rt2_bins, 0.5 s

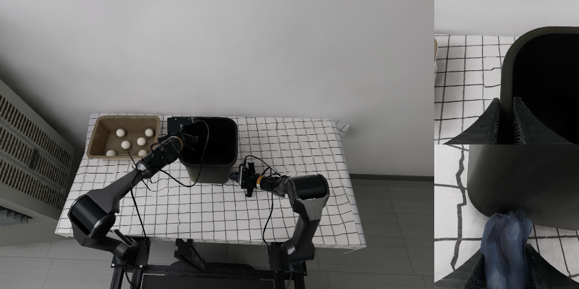R 313 -111 20, 43 64 -63, 84 -4 54, 27. L 395 118 224, 71 -3 -70, 1 -100 5, 10. Camera -103 -43 1026, 50 3 -87, 4 -100 -1

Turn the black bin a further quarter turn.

0 138 100 140 170 178 66 255 153 114 131 126 129 57 255
